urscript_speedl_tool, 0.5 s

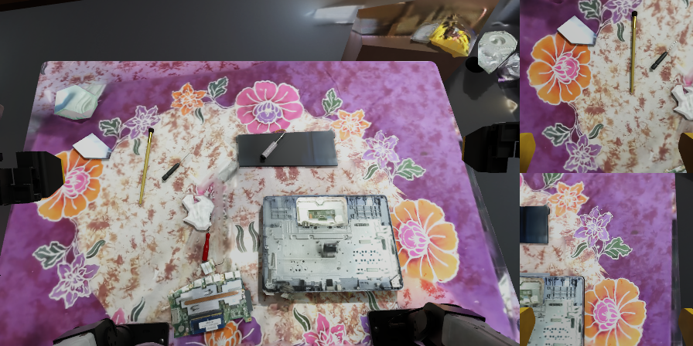R 363 373 182, -1 88 47, 100 0 3, 94. L -350 379 143, -3 90 44, 100 1 5, 94. Camera 672, 0 94 35, 100 0 0

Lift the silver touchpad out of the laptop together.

speedl(in_tool([-0.040, -0.046, 0.056, 0.27, 0.05, -0.35]), a=5) # right
rq_move(0) # right
speedl(in_tool([-0.033, 0.122, 0.060, -0.26, 0.05, 0.36]), a=5) # left
rq_move(0) # left
